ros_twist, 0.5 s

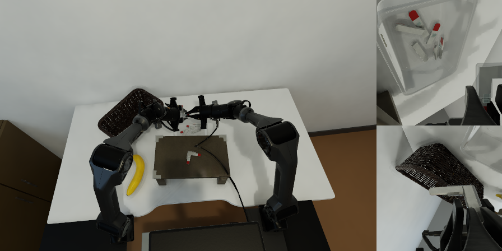R 429 -4 144, 28 83 -49, -87 -1 -50, 9. L 433 18 136, 42 -56 -72, 87 2 49, 25. Camera -108 25 924, 52 -2 -85, -7 -100 -2

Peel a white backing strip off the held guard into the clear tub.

right_twist: {linear: {x: 0.000, y: 0.000, z: 0.000}, angular: {x: 0.00, y: -0.01, z: 0.00}}
right_gripper: {position: 0.000}
left_twist: {linear: {x: -0.027, y: 0.040, z: 0.052}, angular: {x: -0.09, y: 0.07, z: 0.08}}
left_gripper: {position: 0.026}
